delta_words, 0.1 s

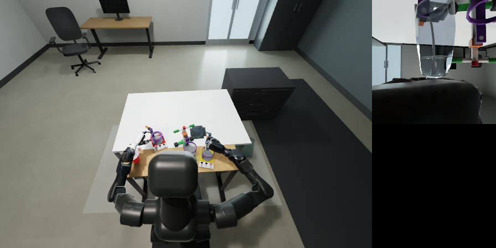R 167 876 576, -24 36 90, -96 0 -26, 24, tips -54 93 165, -58 136 178, -50 91 113, -69 94 108, -86 95 101. L -264 911 611, 74 59 32, 2 -49 87, 44, tips -5 113 152, -4 179 160, 16 107 102, 27 112 103, 43 113 105. Camera 1141, 0 78 63, 100 0 0

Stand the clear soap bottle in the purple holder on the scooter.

R left 34 up 1 away 4 tipaway 1 ccw 3 close 24t500499500i500500500 L right 39 up 2 away 10 tipaway 1 ccw 1 tipright 6 open 6t500500500i500499500
